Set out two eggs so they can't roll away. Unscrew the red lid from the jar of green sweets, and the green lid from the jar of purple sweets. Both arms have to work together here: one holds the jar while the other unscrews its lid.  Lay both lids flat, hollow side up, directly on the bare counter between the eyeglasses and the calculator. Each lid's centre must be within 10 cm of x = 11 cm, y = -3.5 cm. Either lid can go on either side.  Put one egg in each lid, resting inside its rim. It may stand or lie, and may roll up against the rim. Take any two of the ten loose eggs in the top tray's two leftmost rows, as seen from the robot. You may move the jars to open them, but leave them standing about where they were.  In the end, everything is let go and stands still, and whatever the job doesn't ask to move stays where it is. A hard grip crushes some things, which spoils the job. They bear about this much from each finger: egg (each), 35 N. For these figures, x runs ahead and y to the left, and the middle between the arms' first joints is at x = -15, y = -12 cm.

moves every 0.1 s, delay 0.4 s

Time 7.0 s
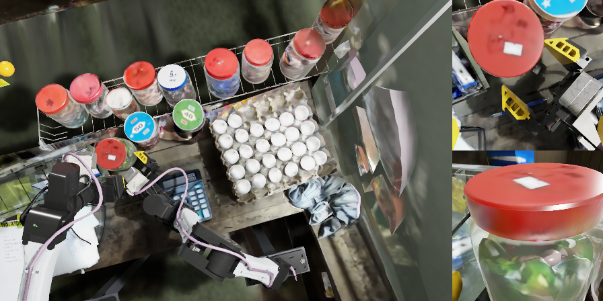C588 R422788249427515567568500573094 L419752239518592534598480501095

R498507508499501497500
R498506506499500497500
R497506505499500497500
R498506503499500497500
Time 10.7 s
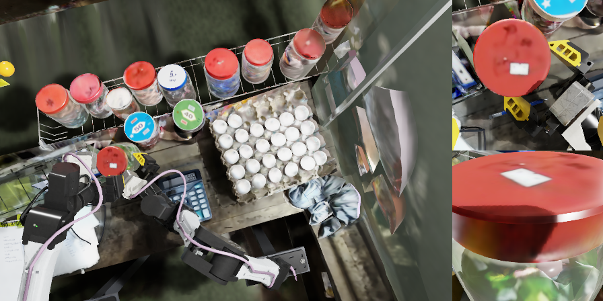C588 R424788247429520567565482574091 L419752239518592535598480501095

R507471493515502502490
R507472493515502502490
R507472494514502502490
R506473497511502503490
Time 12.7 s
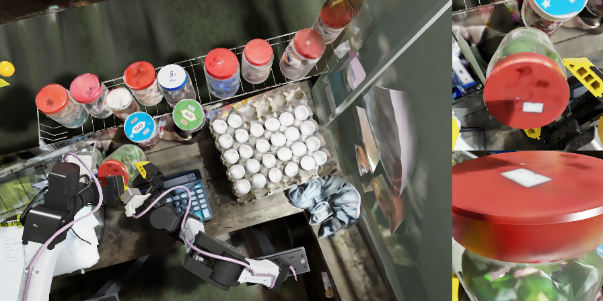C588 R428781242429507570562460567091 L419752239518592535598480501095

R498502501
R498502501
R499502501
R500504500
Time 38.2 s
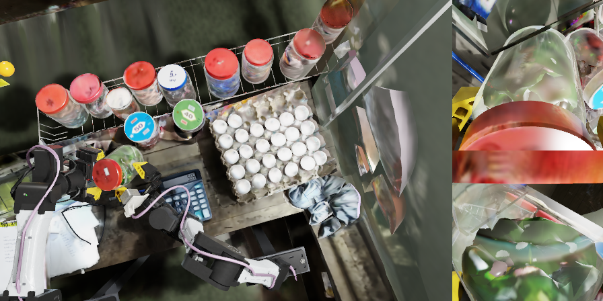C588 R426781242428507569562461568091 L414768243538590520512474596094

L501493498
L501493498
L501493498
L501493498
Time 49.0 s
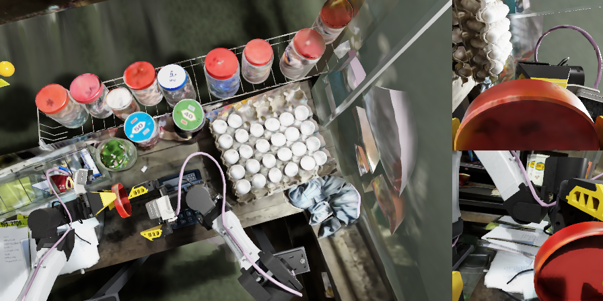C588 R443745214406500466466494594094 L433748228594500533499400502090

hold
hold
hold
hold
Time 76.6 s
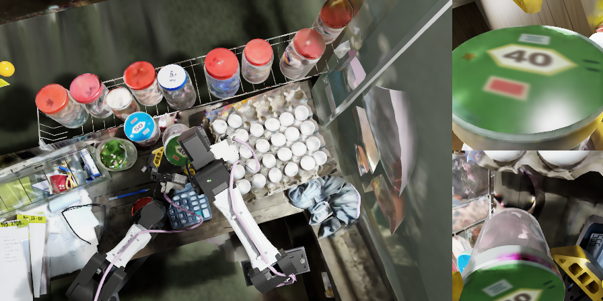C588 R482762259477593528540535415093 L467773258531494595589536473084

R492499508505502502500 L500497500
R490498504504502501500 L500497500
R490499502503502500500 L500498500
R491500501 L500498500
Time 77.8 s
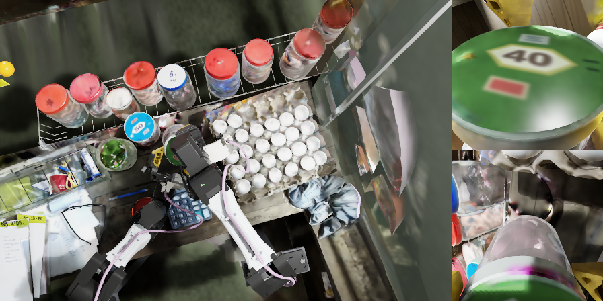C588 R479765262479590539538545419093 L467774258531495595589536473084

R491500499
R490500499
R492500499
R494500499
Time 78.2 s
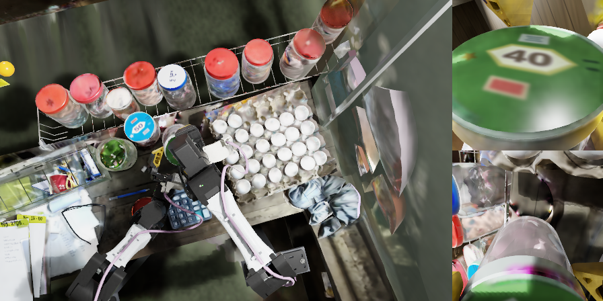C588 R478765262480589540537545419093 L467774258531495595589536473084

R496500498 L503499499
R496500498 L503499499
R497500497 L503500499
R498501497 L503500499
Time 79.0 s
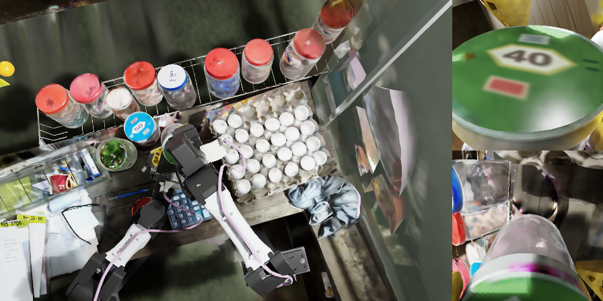C588 R477765263480589541537546419094 L466773259530494595590535474084

R499501497 L503500499
R499501497 L502500499
R499501498 L502500499
R499501498 L502500499
R499501498 L502500499
R499501498 L502500499
R499501498 L502500500
R499501498 L502500500
R499501498 L502500500
R499501498
R500500500
R501499503
R499499502
R497498502
R497499502
R497499502
R497499502
R497499502
R497499502
R497500502
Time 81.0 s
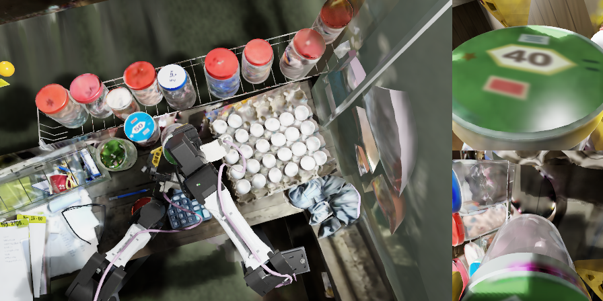C588 R477765263480589540537545418094 L466773259530494595590535474084

R497500502
R497500502
R502499506
R506498509
R507498509
R507499510
R508499511
R507499510
R507499509
R505499508503502500500
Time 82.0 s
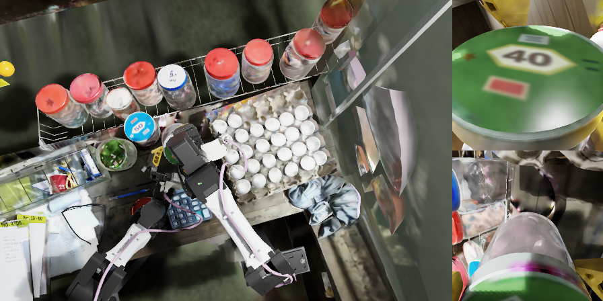C588 R477765263479590538538544418094 L467773259531494595590535473084

R503499507503502500500
R502500505503502500500
R500500504503502500500
R499500504503502500500
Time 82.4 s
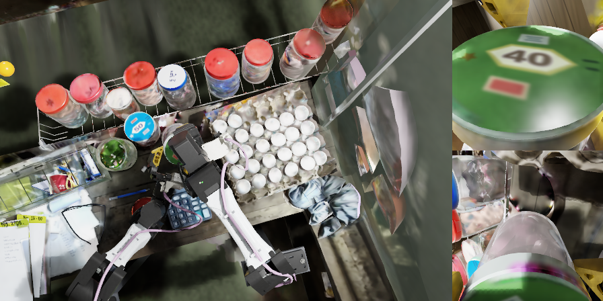C588 R477765263478590538538543419094 L467774259531494595590535473084

R498499503503502500500
R496499502503502500500
R495499502503502500500
R495499502503502500500
R495499502
R496499502
R496499502
R496500502
R496499502
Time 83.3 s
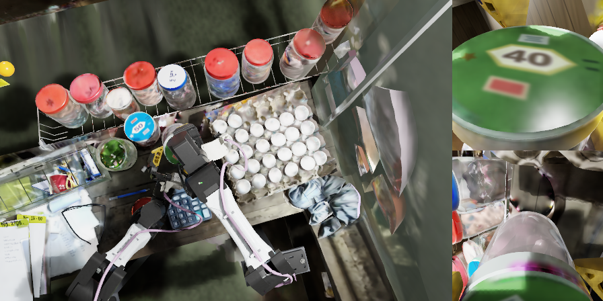C588 R477765263479590538537544418094 L467773259531494595590535473084

R496499502
R496500502
R500499504
R504499506
R506499508
R508499508
R510499509
R516499512503503498500 L495500501
R519498514503504498500 L494500502
R520498514504504498500 L494500502
R520499514504505497500 L494499502
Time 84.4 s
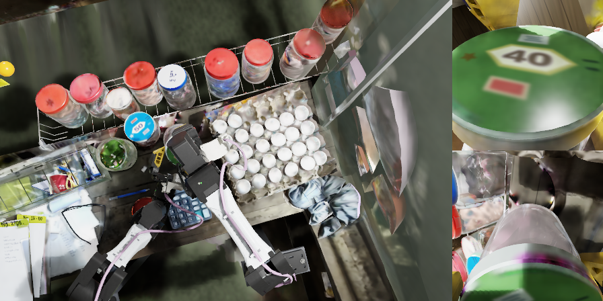C588 R476765262476590537539544419094 L468773258532494594589536472084

R520499513504506497500 L494499502
R520498513504507497500 L495499502
R520498513504507497500 L496499501
R520498513504507496500 L497499501
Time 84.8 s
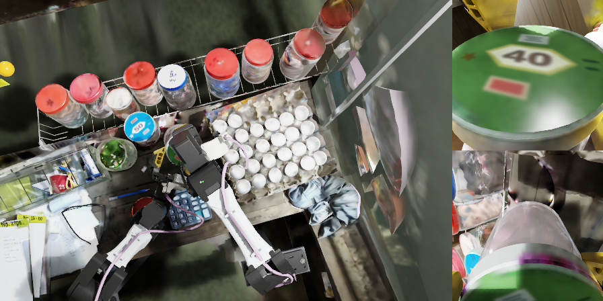C588 R476765262474590535540543419094 L468774258532495594589536472084

R520498513505507496500 L497499501
R518498511505506496500 L497499500
R516497510504506497500 L497499500
R512493509504505498500 L497499501
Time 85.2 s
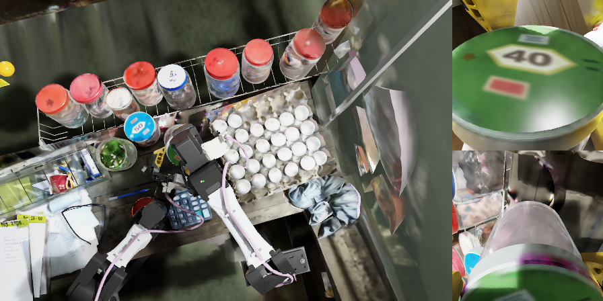C588 R476765262473590535541543419094 L468774258532495594589536471084

R507490507505503499500 L497499500
R502490505504502500500 L498500500
R500491503503501501500 L498501500
R498494502 L498501500
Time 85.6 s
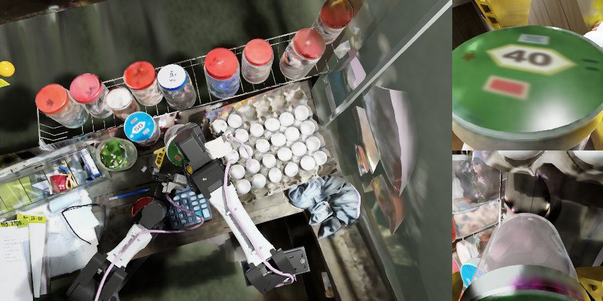C588 R479768264477591535539542418094 L469774258533495594589536471084

R497497502
R497498502
R497498502
R497498502
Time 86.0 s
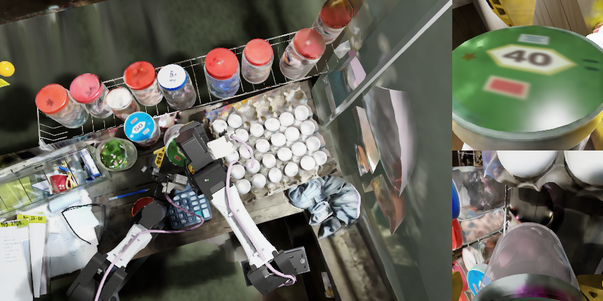C588 R481766265479590538538544419094 L468773258532494594589536472084

R498498501
R498498501
R498499501
hold
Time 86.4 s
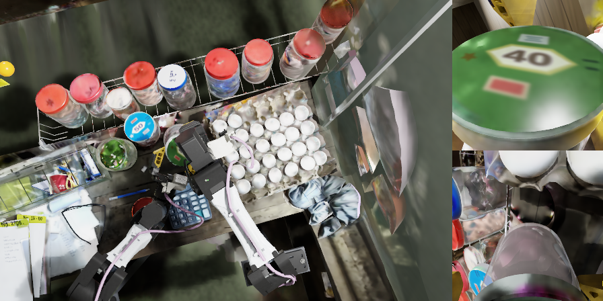C588 R481766265479590539538544419094 L468773258532494595589536472084

hold
R499502499
R499502499
R499502499
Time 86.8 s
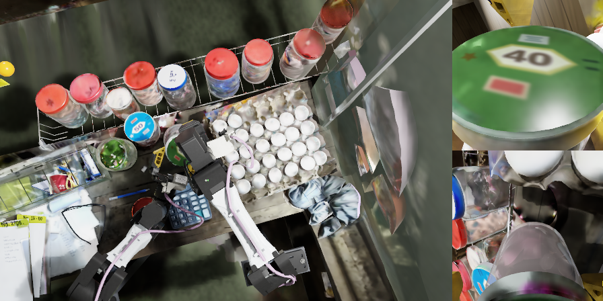C588 R481765265478589540538545419094 L468773258532494595589536472084

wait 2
R498503498
R496503496
R493503495
R492503494
R491503494
R492503495
R492503496
R492503496
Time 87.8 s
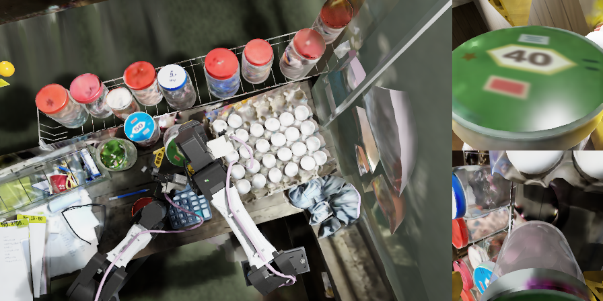C588 R480765265477589540537546419094 L468774258532494595589536472084

R493503497
R496504498
R497505499
R498505499
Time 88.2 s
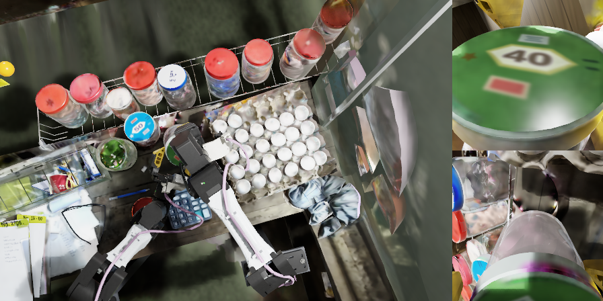C588 R477764263476589539537546419094 L468774258532494595589536472084

R498505499
R498505499
R498505499
R498505499
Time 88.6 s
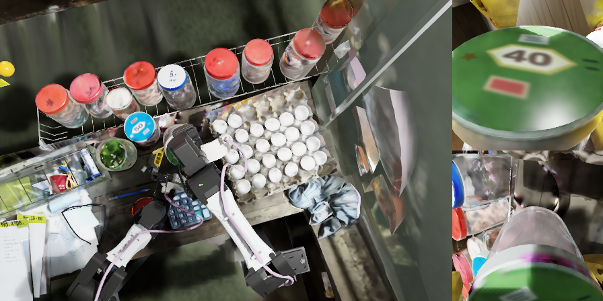C588 R476764263476589540537546419094 L468774258532494595589536472084

R499505500
R499504500
R500503500
hold
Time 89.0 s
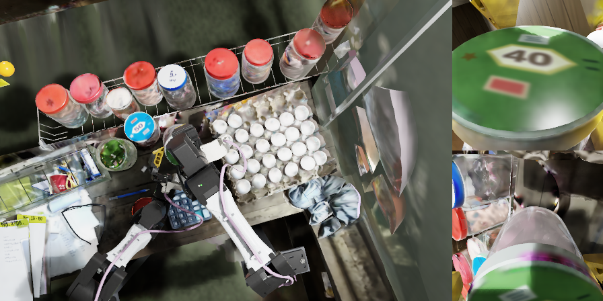C588 R476764263477589540537546419094 L468774258531494595589535473083

hold
hold
R501503500
R500504501
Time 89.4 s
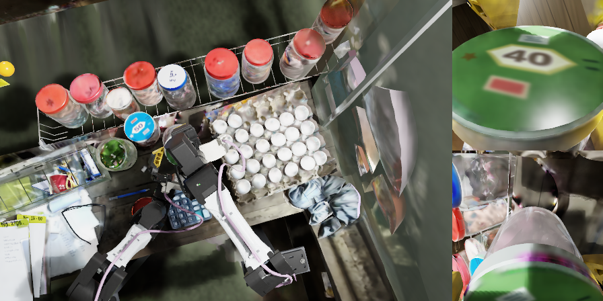C588 R476765263478589540537545419094 L467774258531495595589536473083

R500504501
R500504501
R500503501
R500502501
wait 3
R500501500500500500460
R500501500500500500460
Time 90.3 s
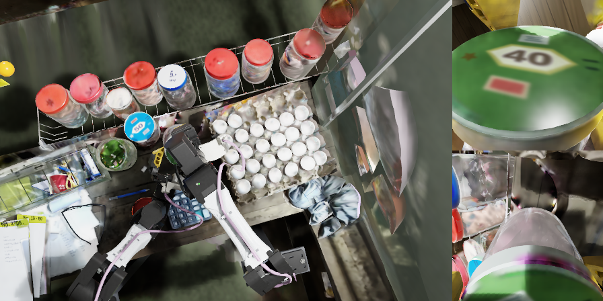C588 R476766263478589539537545419094 L468774258531495595589536473083

R500501501500500500460
R500501501500500500460
R500501501500500500460
R499500502502493497490
R499499504504485493490
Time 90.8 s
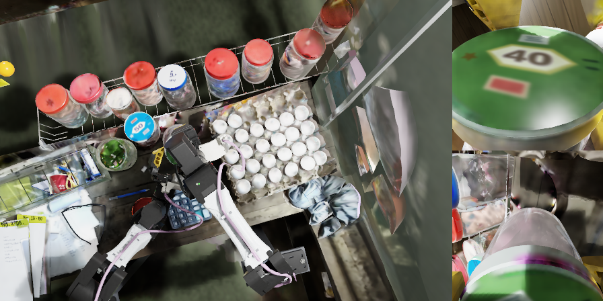C588 R476766263478589539538545419091 L467774258531495595589536473083

R498498505505478490490
R497498505506473487490
R497497505507470485490
R498497504507469484490 L502499500
R499497503507469484490 L502499500
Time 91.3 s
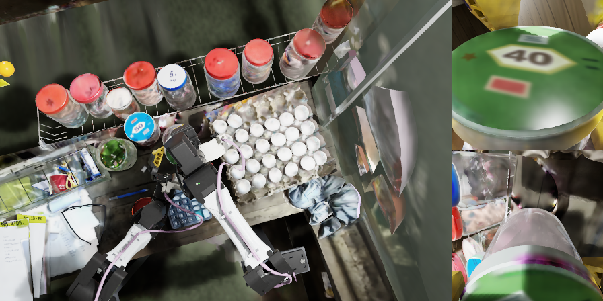C588 R475766263478589539541545421091 L467774258531495595589536473083

R499497502507469484490 L502498500
R498497502507470484490 L502498500
R497497501506471485490 L501498500
R496497501506471485490 L501498500
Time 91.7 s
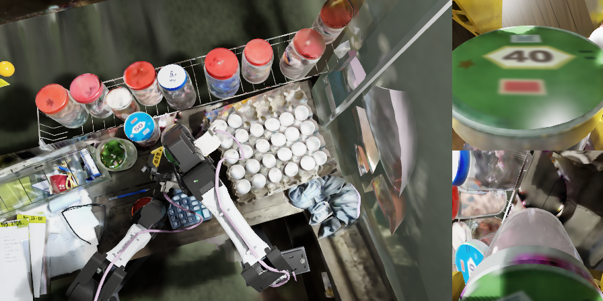C588 R474765265477589539564544437091 L467774259530495595590536474083

R496497500506471485490 L501497500
R496497500507471485490 L501497500
R495497499507471485490 L500498500
R495498499506471485490 L500498500
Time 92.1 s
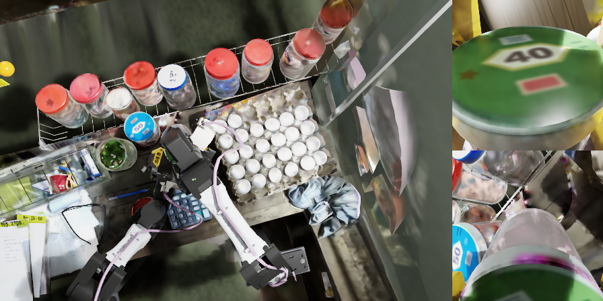C588 R472765266478590539585537462091 L467774258531496595590535473083

R495498499506471485490 L500498500
R495499498506471485490
R495500497506471485490
R495499497506471485490
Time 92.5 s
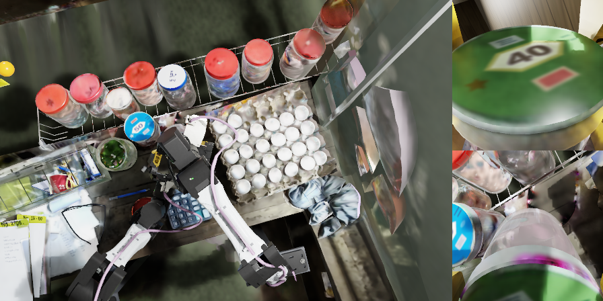C588 R471764266478590539594529485091 L467774258531495595590535472083

R496499496506472484490
R497496494506473485490
R498494493505473485490
R499492491504476487490
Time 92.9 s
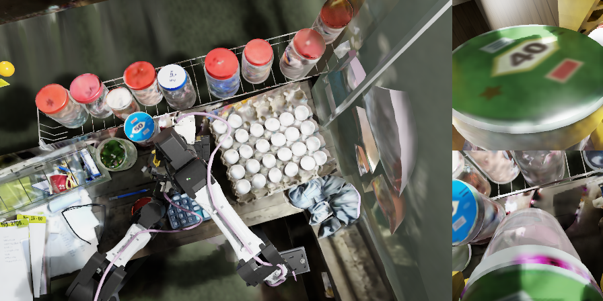C588 R469763266479590539598518512091 L467774258531495595589535473083

R501490490503479488490
R502492491502484490490
R502490491502488493490 L499502501
R501489491501490495490 L498502501
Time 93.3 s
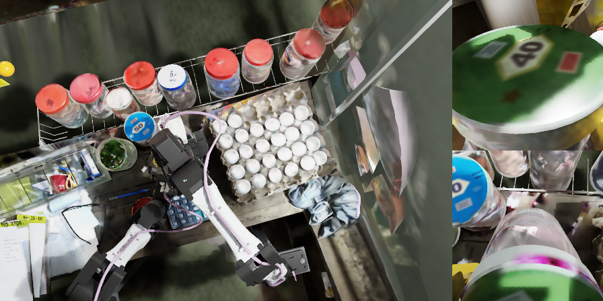C588 R468762265479590539592503540091 L467773258531494595590535473083

R501487490501491496490 L497503502
R502485489501492496490 L497503502
R502486490500494497490 L497504502
R502487490500495498490 L498505501
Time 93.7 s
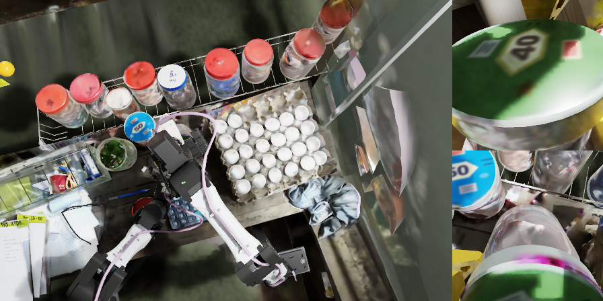C588 R468761264481590539586496550091 L468773258532493595589536472083

R501488491500497500490 L498506501
R501489491 L498507501
R501489491 L498507501
R501489491 L498507501
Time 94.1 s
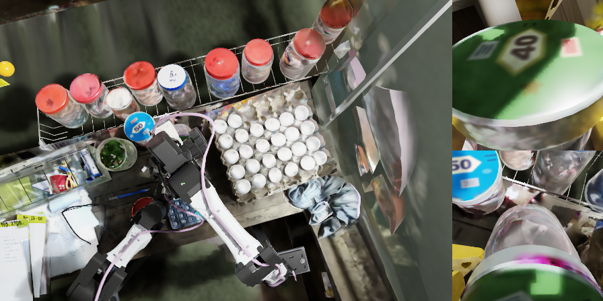C588 R468760264482590540583492555091 L468772258533492594589535472083

R501490491 L498507501
R501490492 L498506501
R500491494 L498501500
R500494500 L498498500
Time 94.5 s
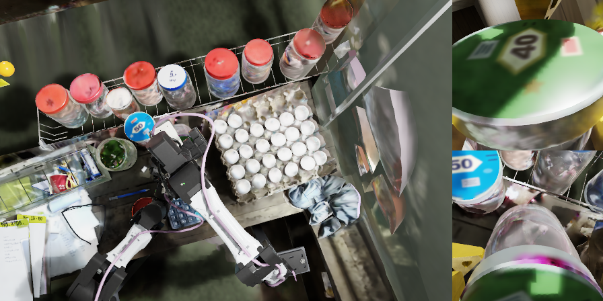C588 R468760264482590540583492556091 L469772258533492594589535472083

R500497504 L499497499
R499498505 L499497499
R499498505 L499497499
R499498505 L499497499
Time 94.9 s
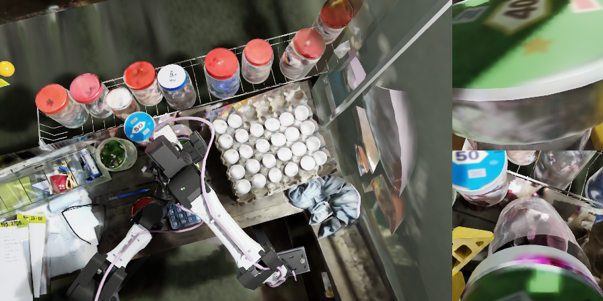C588 R469758260483591538582491557091 L468774258532496595589536472083

R499500504 L500497499
R499501503
R500501502
R500501502
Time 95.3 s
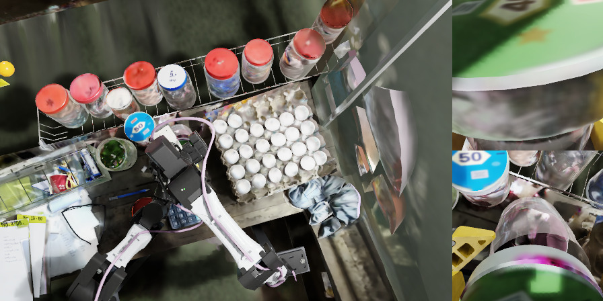C588 R468757260482591538582492557091 L468774258532496595589536472083

R501502501 L500502499
R501502500 L500503499
R501502500 L500502499
R501502500 L500501500
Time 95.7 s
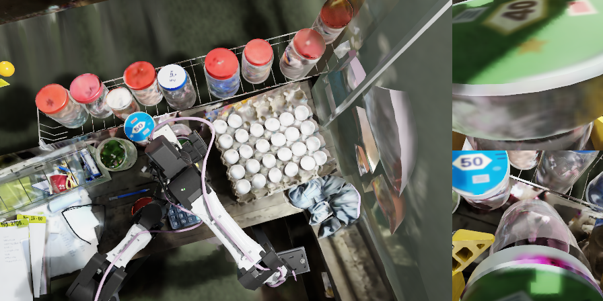C588 R468757261481590539582492557091 L468773258532494595589535472083

R501502500
R501502500
R501502500
R501502500
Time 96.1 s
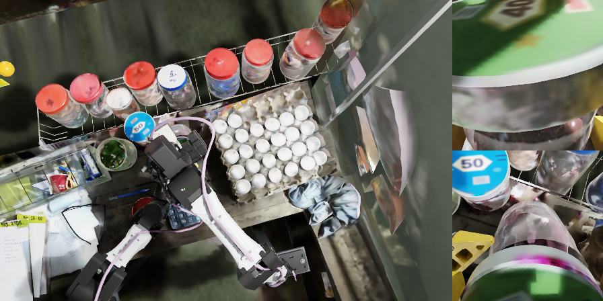C588 R468757261481590540582492557091 L468773258532494595589535472083

R505499501499502501490
R508497502499503503490
R517490504499508508490
R524483504499511513490
R529474504499515517490
R529468506500517520490
R527468506500517522490
R526473505498517522490
R524476504498516522490 L501499505497499498490
